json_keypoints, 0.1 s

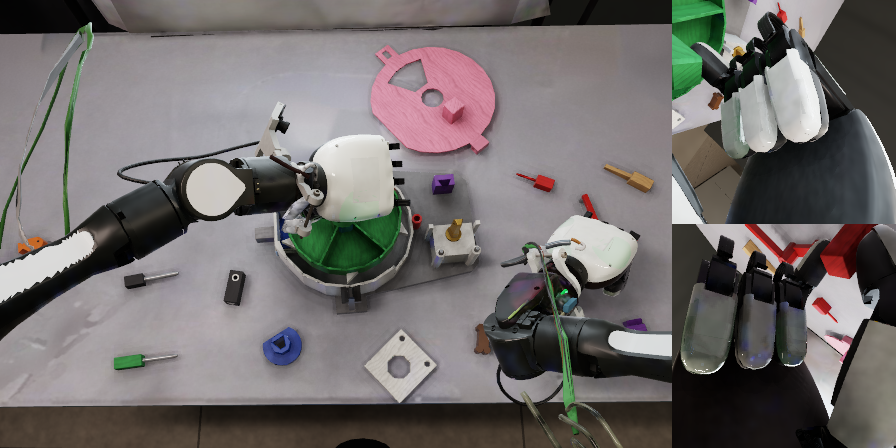R 362 -298 22, 22 1 -98, -67 73 -14, 17, tips 33 90 71, 37 50 76, 25 72 2, 41 69 -11, 56 66 -23. L 433 16 139, -16 -3 -99, 22 -98 -1, 19, tips 29 -95 72, 31 -54 78, 11 -76 7, 25 -76 -5, 41 -76 -18. Camera 149 -4 856, 33 4 -94, 1 -100 -3
{"right": {"points": [335.8, -299.9, 139.1, 374.6, -312.0, 24.7, 349.9, -284.8, 19.5], "thumb": [32.9, 89.6, 71.1], "index": [36.9, 49.8, 76.1], "middle": [25.0, 71.8, 1.7], "ring": [40.6, 68.6, -10.6], "little": [56.1, 65.7, -22.8]}, "left": {"points": [452.6, 19.4, 257.1, 437.3, -3.2, 138.6, 428.9, 34.7, 138.9], "thumb": [29.3, -95.2, 72.0], "index": [31.4, -54.3, 78.3], "middle": [10.8, -76.4, 7.1], "ring": [25.3, -76.4, -5.0], "little": [40.6, -76.1, -17.7]}}

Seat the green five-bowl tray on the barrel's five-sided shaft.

{"right": {"points": [335.9, -299.8, 139.2, 368.9, -305.8, 23.5, 355.6, -291.1, 20.7]}, "left": {"points": [454.5, 20.7, 258.1, 437.6, 6.9, 139.7, 433.2, 26.3, 139.8], "index": [31.4, -54.4, 78.3]}}
